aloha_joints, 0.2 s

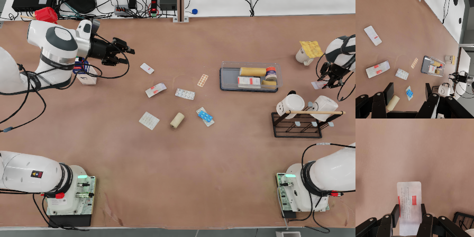R joints 7 15 -27 -136 15 147 44, 464 -703 84, -3 2 -100, -97 -26 2, 43. L joints -10 -8 -11 -140 -74 139 21, 485 236 289, 20 -74 -64, 18 -61 77, 62. Camera -85 18 1038, 36 1 -93, 0 -100 -2
[-0.171, -0.143, -0.195, -2.443, -1.293, 2.419, 0.358, 0.71, 0.121, 0.256, -0.475, -2.375, 0.262, 2.560, 0.760, 0.48]

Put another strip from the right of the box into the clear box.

[-0.171, -0.143, -0.195, -2.443, -1.293, 2.419, 0.358, 0.70, 0.208, 0.209, -0.494, -2.393, 0.177, 2.528, 0.943, 0.02]
